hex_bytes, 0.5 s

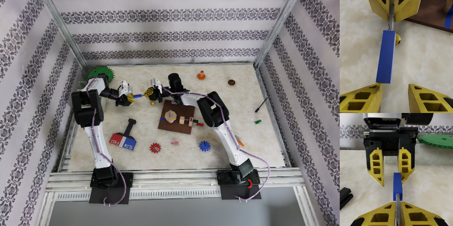R -140 859 615, -99 13 -7, -6 1 100, 3. L -220 886 600, 79 60 9, 13 -2 -99, 24. Camera 957, -1 87 50, 100 1 0

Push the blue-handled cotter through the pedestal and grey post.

80C7FB80080B7F87EFFFF7FC7F9802800800800BD2
